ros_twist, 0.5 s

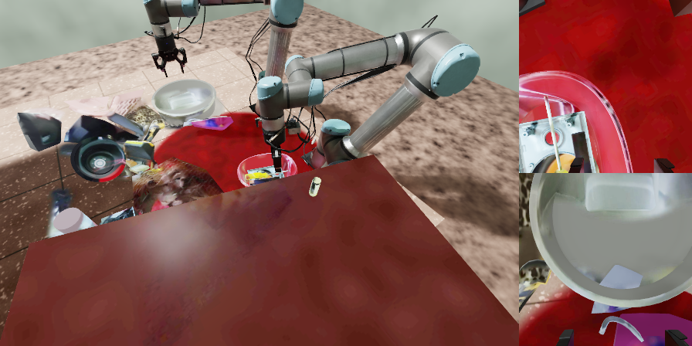R 452 -369 313, 0 0 -100, -99 11 0, 72. L 317 268 198, -2 20 -98, 52 84 16, 56. Camera 693 720 874, -34 -53 -78, -84 55 0

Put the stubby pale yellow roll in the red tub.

right_twist: {linear: {x: 0.000, y: 0.000, z: 0.000}, angular: {x: 0.00, y: 0.00, z: 0.00}}
right_gripper: {position: 0.072}
left_twist: {linear: {x: 0.040, y: 0.131, z: 0.178}, angular: {x: 1.02, y: 0.73, z: -0.86}}
left_gripper: {position: 0.060}
